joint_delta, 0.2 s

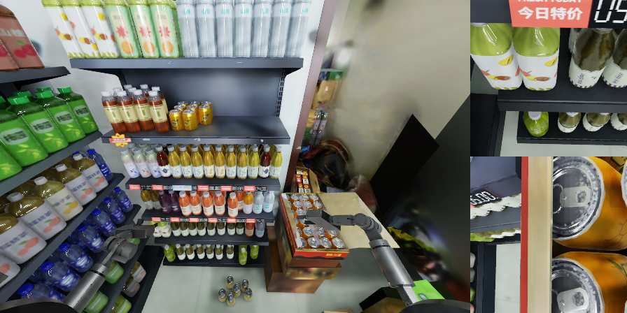R joints 105 -62 -75 -76 51 69 5, 621 -386 -481, 49 52 -70, -4 -79 -62, 63. L joints 84 81 -94 -81 12 44 -18, 628 541 -545, 73 1 -68, 1 -100 0, 96. Torso joints 170. Base. Camera 55 0 344, 83 1 -56, 0 -100 -1

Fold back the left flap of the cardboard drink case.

R500492495503493491500499 B500500500
